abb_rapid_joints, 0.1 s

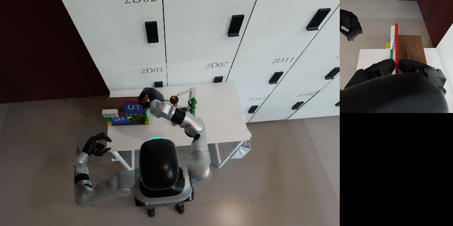R joints -86 -19 50 17 70 66 -48, 374 90 254, 9 80 -59, 100 -6 7, 4, tips -13 80 123, -13 93 121, -50 44 58. L joints 14 61 -2 20 -47 -21 -38, 212 259 138, -2 -99 -14, 100 -3 2, 28, tips 9 65 123, 11 101 130, 46 41 54. Camera -126 -34 1085, 46 -1 -89, -7 -100 -2
T_ROB_R: MoveAbsJ [-86.1,-18.8,50.2,17.2,70.5,66.1,-47.8], vmax, fine, tool0;
T_ROB_R: g_MoveTo 4.1;
T_ROB_R: Set_thumb [-13.1,80.5,122.8];
T_ROB_R: Set_index [-12.8,93.2,121.4];
T_ROB_R: Set_middle [-50.2,44.1,58.4];
T_ROB_L: MoveAbsJ [14.3,60.8,-2.2,20.0,-47.2,-21.3,-37.6], vmax, fine, tool0;
T_ROB_L: g_MoveTo 28.3;
T_ROB_L: Set_thumb [9.3,64.9,123.4];
T_ROB_L: Set_index [11.0,100.5,129.5];
T_ROB_L: Set_middle [46.0,40.6,54.3];

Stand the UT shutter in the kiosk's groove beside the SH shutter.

T_ROB_R: MoveAbsJ [-85.0,-18.7,51.1,16.8,69.4,64.7,-47.9], vmax, fine, tool0;
T_ROB_R: g_MoveTo 0.0;
T_ROB_R: Set_index [-13.1,94.0,121.7];
T_ROB_L: g_MoveTo 34.0;
T_ROB_L: Set_thumb [9.3,65.1,123.3];
T_ROB_L: Set_index [10.9,100.3,129.4];
